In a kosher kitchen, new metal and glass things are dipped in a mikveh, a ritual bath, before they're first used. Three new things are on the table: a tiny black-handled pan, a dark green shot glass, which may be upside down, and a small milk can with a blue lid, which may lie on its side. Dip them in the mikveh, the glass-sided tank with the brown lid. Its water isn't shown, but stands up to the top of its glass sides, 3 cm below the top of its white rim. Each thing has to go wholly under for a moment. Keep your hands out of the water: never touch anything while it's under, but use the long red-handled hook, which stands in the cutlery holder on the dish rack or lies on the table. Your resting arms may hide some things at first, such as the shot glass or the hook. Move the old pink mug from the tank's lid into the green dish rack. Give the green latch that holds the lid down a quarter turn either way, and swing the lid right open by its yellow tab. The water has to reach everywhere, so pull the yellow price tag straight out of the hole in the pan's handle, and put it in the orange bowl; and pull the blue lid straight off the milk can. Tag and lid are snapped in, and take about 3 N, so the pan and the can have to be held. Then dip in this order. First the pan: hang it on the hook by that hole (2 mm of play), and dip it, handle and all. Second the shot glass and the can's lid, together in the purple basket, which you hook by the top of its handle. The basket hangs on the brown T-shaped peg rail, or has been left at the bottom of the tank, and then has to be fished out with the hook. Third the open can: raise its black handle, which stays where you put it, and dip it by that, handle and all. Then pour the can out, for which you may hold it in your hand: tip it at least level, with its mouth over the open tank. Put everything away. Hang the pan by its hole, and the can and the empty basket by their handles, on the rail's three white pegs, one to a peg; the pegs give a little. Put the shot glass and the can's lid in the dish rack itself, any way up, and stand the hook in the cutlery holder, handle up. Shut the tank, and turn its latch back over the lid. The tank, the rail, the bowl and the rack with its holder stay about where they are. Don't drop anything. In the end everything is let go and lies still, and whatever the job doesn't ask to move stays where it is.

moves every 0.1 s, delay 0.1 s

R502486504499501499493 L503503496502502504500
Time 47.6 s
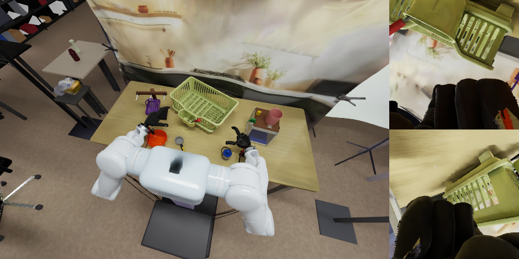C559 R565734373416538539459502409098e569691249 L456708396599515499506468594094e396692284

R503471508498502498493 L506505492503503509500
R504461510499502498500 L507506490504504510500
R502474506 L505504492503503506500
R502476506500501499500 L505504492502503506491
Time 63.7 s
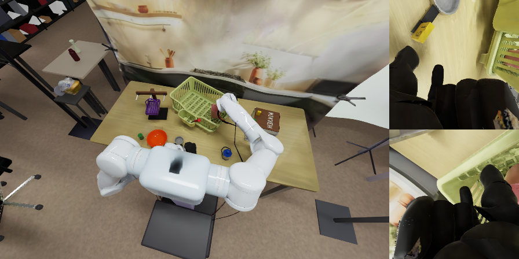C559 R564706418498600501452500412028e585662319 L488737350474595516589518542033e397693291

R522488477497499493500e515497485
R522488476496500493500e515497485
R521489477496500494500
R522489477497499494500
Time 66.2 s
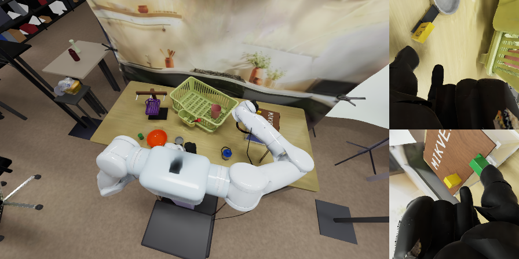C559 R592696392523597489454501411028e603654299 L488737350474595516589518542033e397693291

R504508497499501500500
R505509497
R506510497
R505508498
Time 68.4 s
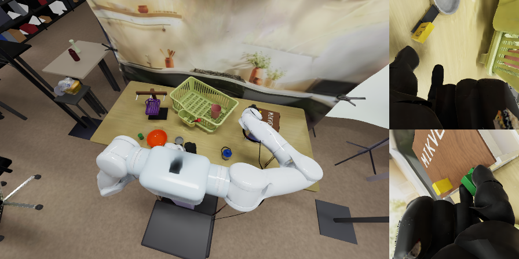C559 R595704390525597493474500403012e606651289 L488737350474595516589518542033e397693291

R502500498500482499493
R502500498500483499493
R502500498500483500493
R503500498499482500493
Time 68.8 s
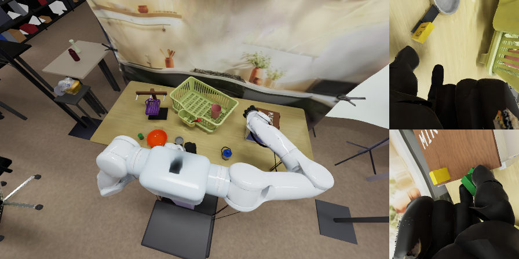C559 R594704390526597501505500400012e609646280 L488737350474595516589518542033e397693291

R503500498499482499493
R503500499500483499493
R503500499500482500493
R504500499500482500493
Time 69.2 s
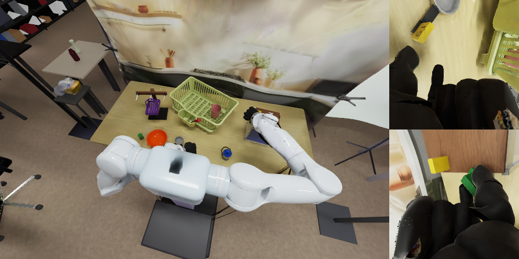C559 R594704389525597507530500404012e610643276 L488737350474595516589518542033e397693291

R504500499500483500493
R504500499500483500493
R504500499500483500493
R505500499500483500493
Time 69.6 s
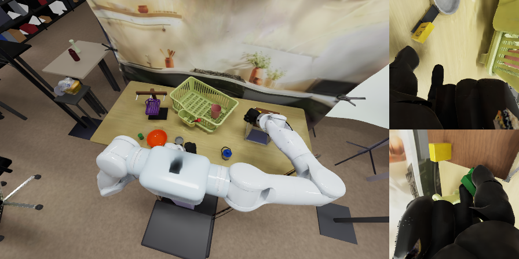C559 R594704389521596515558500418012e611642275 L488737350474595516589518542033e397693291

R505500499499483500493
R505500500499483500493
R505499501500483500493
R505500501500483500493
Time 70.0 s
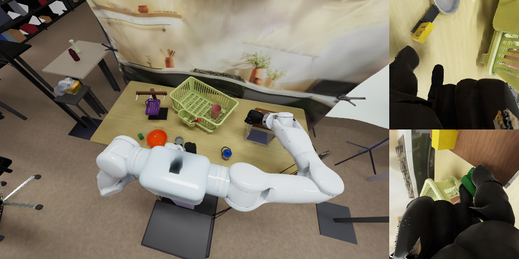C559 R594704389517597520576500435012e610642277 L488737350474595516589518542033e397693291

R505500501500483500493
R505499502500491500523
R505499502500499500523e499505502
R504500501500501499514e499505499
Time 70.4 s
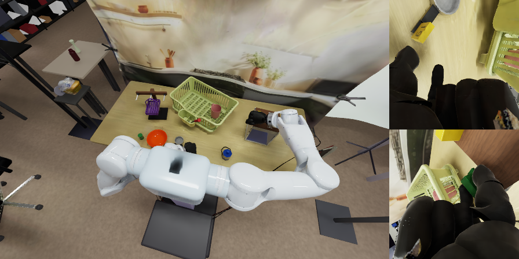C559 R596703389514596522587499450026e610643281 L488737350474595516589518542033e397693291

R498501500
R498501500
R498501501
hold
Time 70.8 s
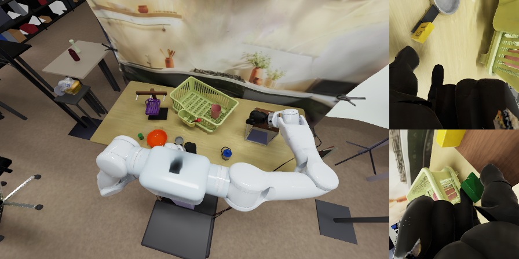C559 R596704389513597522587500450028e610644281 L488737350474595516589518542033e397693291

hold
hold
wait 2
R499487498
R498473496500501500500
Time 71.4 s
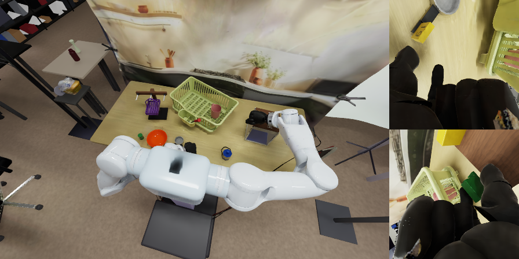C559 R595703389513597522587499450028e610644281 L488737350474595516589518542033e397693291

R499472501503506500500
R500480505504510501500
R500490506503514501500
R501494509503517501500
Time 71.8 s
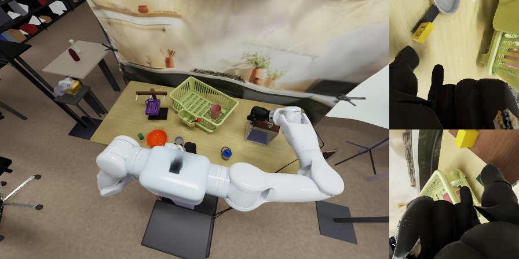C559 R596694390515596523580502440028e611641277 L488737350474595516589518542033e397693291

R500497509503517502500
R501497509504517502500
R501497509504518501500
R500497509503518501500
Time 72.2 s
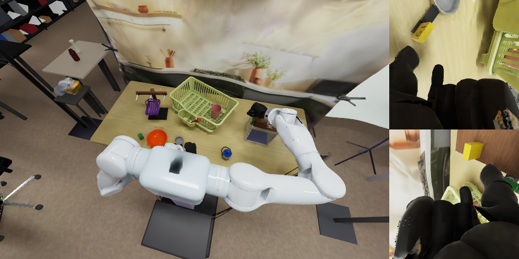C559 R598692395520595523557508418028e611642275 L488737350474595516589518542033e397693291

R499498508503517502500
R498499509504517502500
R499501508504517501500
R498501507504517502500
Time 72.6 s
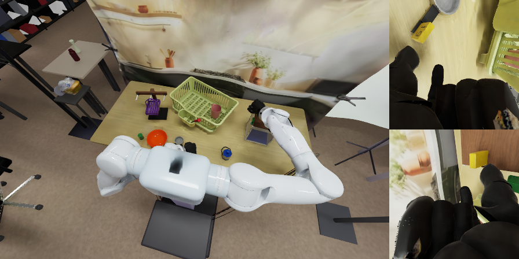C559 R599692398525594522533513407028e610644276 L488737350474595516589518542033e397693291

R498502507503518502500
R498502507503518502500
R497503507504517502500
R499504506504517502500e493521514
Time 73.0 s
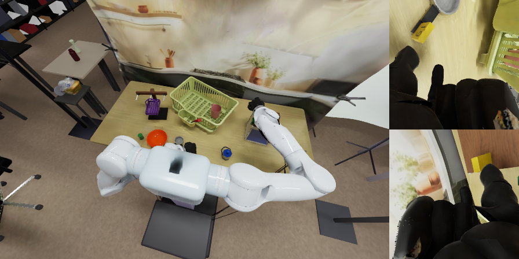C559 R600692401528594520509518402028e609648280 L488737350474595516589518542033e397693291

R499505505503517502500e491522516
R499505505503517502500
R499502504502511501500
R499503504502511501500
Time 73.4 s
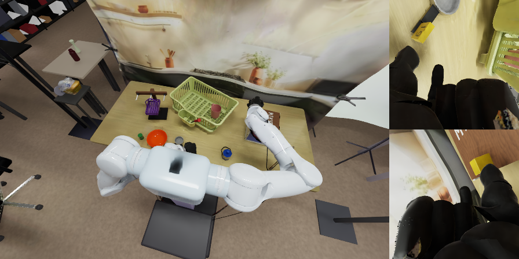C559 R600694403531594517484523404028e605656288 L488737350474595516589518542033e397693291

R503503505504516501500
R499504504502510502500
R499502502
hold
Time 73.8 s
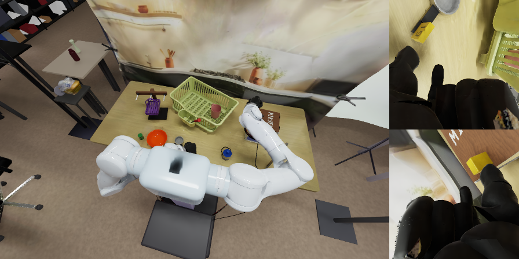C559 R601695404532593515470525408028e603659292 L488737350474595516589518542033e397693291

hold
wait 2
R506506499
R511510498
R513512496500500499500
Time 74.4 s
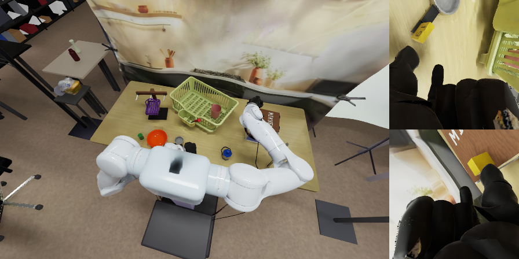C559 R602696405532593515470526408028e603659292 L488737350474595516589518542033e397693291

R508507497
R506507498
R505507500
R506508499
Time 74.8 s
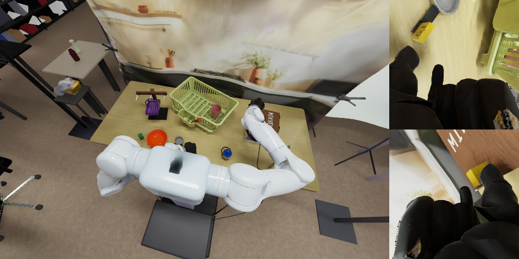C559 R605699404532593516470526408028e603659290 L488737350474595516589518542033e397693291

R504506500
R503506500
R502506501
R502508501
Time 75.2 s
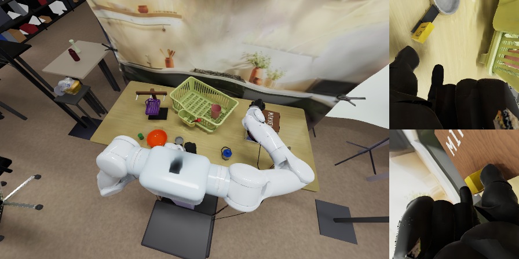C559 R607701404533593515470526408028e603660290 L488737350474595516589518542033e397693291

R501506500
R501503499500500500470
R500501500501500500470
R500500501501500500490
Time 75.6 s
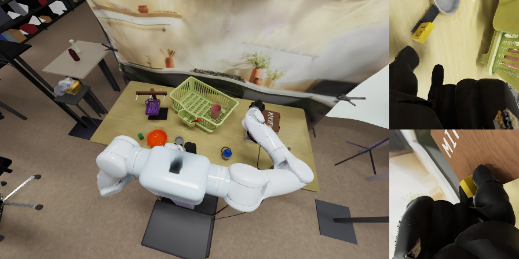C559 R607703404532593515470526408014e603660290 L488737350474595516589518542033e397693291

R501499500500500500490
R501499500500500500490
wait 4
R505485499503500507490
R509470497505500514490
R515462496506501515490
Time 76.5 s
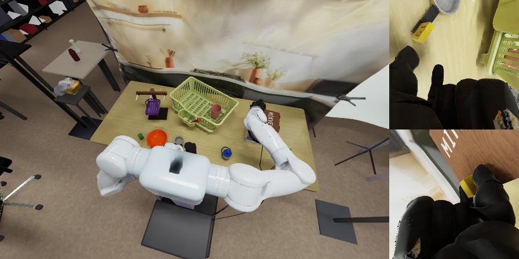C559 R607700404524595518468525409014e604658288 L488737350474595516589518542033e397693291

R518463495506501514490
R523466493506501514490
R526468492506501515490
R529472491506501515490
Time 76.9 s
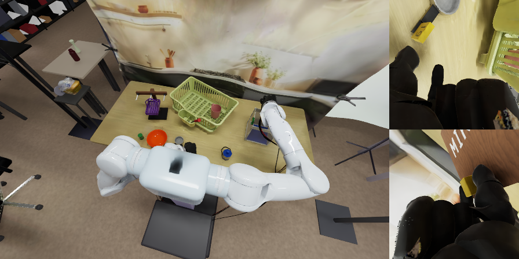C559 R615685401498596527461524411014e608650279 L488737350474595516589518542033e397693291

R532475490505501515490
R534479489505501515490
R536482489505502515490
R525491492503502508490
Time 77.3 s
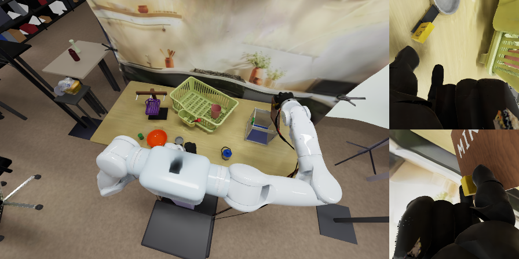C559 R626676398475591534456521413014e610645273 L488737350474595516589518542033e397693291

R526494492503501508490
R530495490504500514490
R526497491503502509490
R526500491503502508490
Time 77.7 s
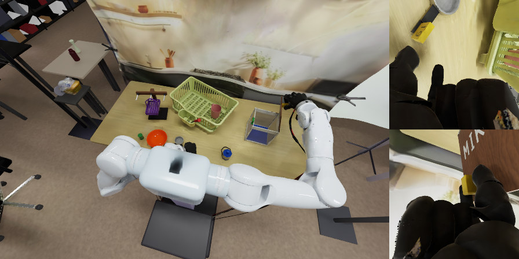C559 R636673394464585539453519414014e610643271 L488737350474595516589518542033e397693291

R526502491503500512490e499509504
R525503492502502510490e498509506
R520504494502502509491
R517505494502500508491
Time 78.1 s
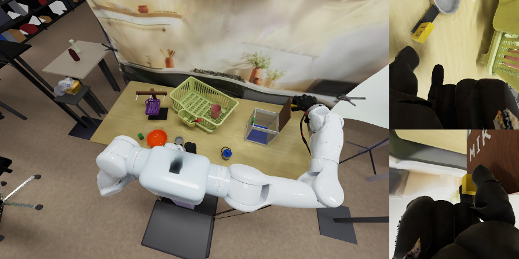C559 R645673392452577543450516415014e610645272 L488737350474595516589518542033e397693291

R516506495502501507491
R512505496501501505491
R509505497500500504491
R508505497500500504491
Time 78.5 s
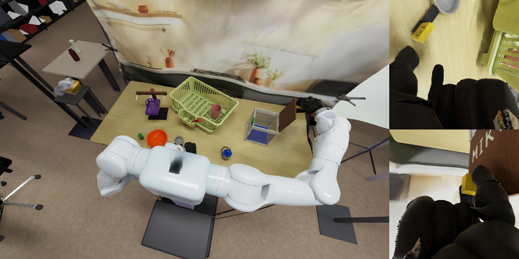C559 R650674390446571544449514415014e610647275 L488737350474595516589518542033e397693291

R507505498501501504491
R507505498501501503491
R506504498501500503491
R506504498500500504491
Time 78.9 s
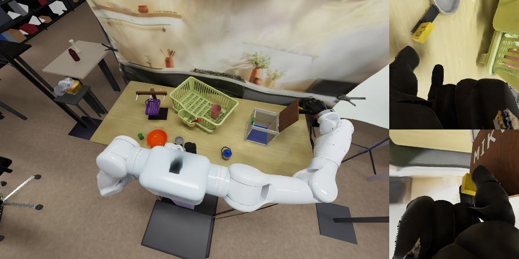C559 R652675389443568546448514416014e609648276 L488737350474595516589518542033e397693291

R503503499500500502521
R501502500500500501521
R500502500500500500512
R499502500
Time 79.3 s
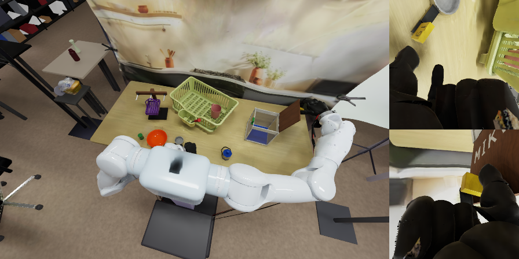C559 R654675389442567547448513416026e609648278 L488737350474595516589518542033e397693291

R498502500
R498502500
hold
hold
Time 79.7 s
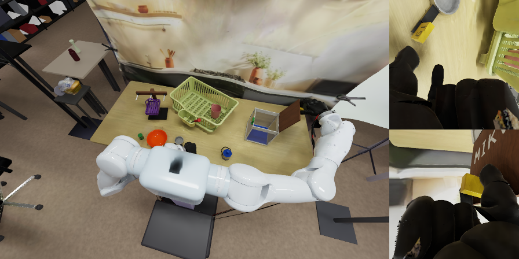C559 R654675389442567546448513416027e609648277 L488737350474595516589518542033e396693291

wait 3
R507491494 L493510507
R514481488 L487521513500501500500
R504473485499497500500 L484524515501501501500
R487471486499494500500 L487520512
R485479491500494500500 L491513508
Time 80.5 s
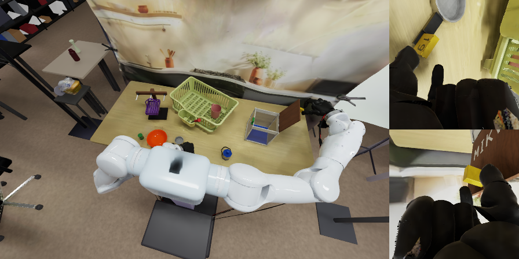C559 R655668384440567543450511414027e610645276 L484744354475595516590517540033e393691293

R481485492498494500500 L494509505
R474484492498493500500 L497508504
R471479491498492499500 L497509503
R481488494498495499500 L497506502
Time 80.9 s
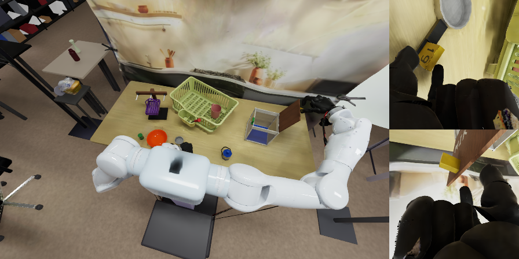C559 R644660380435568535460509409027e611640270 L482749356474595517590517541033e392690294

R479491496498496499500 L498503501500501500468
R471491495498494500500 L500501501500501500468
R465490494497493499500 L500500501500500500495
R479495497498496499500 L500500501500500500495
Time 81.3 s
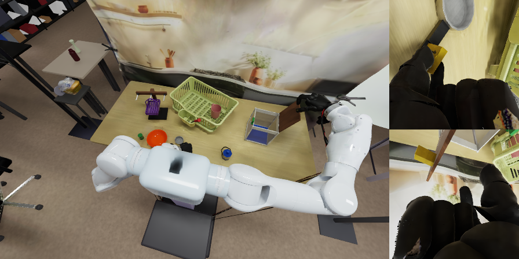C559 R635656378434569529466507406027e611636265 L482750356474595517590517540008e391690295

R477499499498496499500 L500500501500500500495
R469501499497496499500
R467501499497496499500
R468505500496496499500
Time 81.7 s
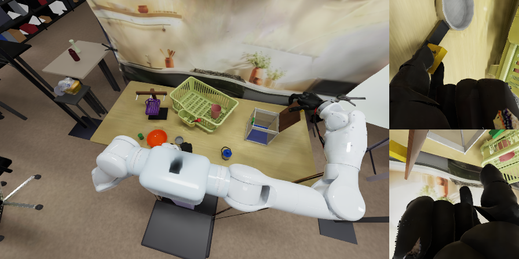C559 R624655378433571523471504404027e611632262 L482750356474595517590517540008e391690295

R466508502496497499500
R463508503497497499500
R476505501498497499500
R477506501498497499500
